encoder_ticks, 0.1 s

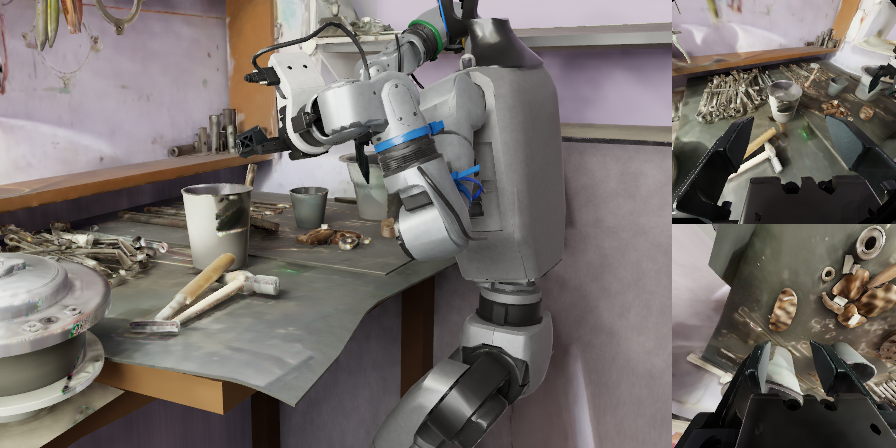R joints -126 -56 108 -28 30 27 69, 224 -104 104, 0 -18 -98, 69 71 -13, 45. L joints 15 44 91 -45 -38 82 -77, 166 269 191, 88 -39 -27, -39 -92 7, 82. Camera -367 951 272, 53 -82 -21, -84 -54 -1
612,1413,3276,1724,2385,2359,2834,45,2222,2553,3088,1532,1615,2976,1169,82

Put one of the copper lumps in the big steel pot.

701,1385,3258,1626,2510,2585,2632,52,2222,2553,3088,1532,1615,2976,1169,82
